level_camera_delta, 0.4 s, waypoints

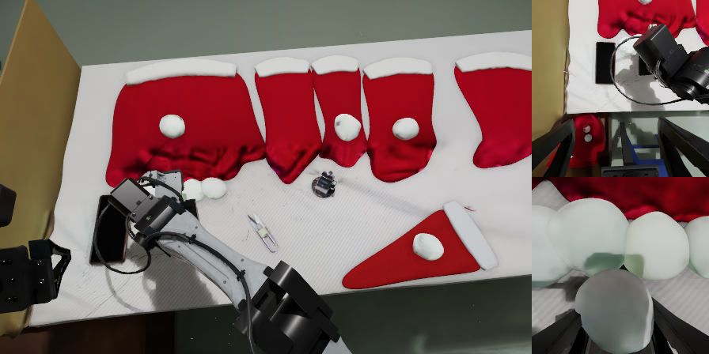R -201 726 268, -8 89 46, 98 0 18, 50. L -301 428 98, -4 88 48, 99 -2 11, 80. Camera 748, -1 89 45, 100 1 0

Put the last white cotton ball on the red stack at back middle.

R502501498499499499484 L500500501500500500499
